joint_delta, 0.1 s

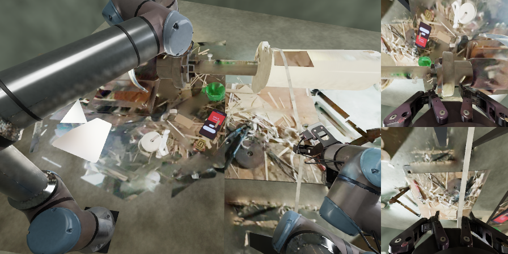R joints 65 -117 158 -158 -77 -22, 362 -359 110, 51 0 -86, 0 100 0, 50. L joints 54 -73 81 -114 -79 -34, 660 150 305, 34 -1 -94, 0 100 -1, 61. Camera 74 -7 744, 47 12 -88, 12 -99 -7

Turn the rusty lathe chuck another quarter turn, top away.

R500500500500500500499 L503507506487499503461
